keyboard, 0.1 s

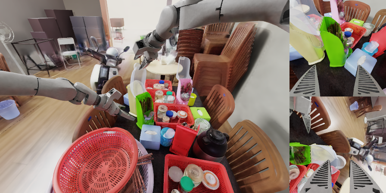R -37 250 687, -42 70 58, -41 -71 57, 59. L -103 538 559, 56 73 39, 58 -1 -82, 119. Base. Camera 746, 0 58 81, 100 -1 0

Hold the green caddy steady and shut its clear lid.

R> z2 L> d3 f4 w3
